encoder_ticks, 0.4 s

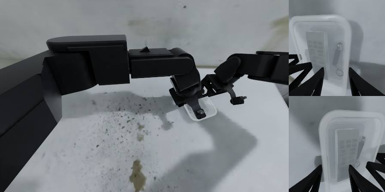R joints -70 51 102 -95 74 16 -55, 494 -227 41, -14 31 -94, -31 89 34, 48. L joints 64 1 -89 81 0 -65 -26, 464 -147 48, 8 -33 -94, -30 89 -34, 43. Torso joints 92. Base. Camera 220 27 500, 50 -1 -86, 0 -100 1
1251,2632,3214,964,2893,2231,1417,48,2778,2062,1033,2975,2053,1311,1749,43,92,0,0,2048

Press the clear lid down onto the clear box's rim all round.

1251,2632,3214,981,2897,2214,1420,48,2772,2062,1028,2975,2036,1323,1763,44,92,0,0,2048
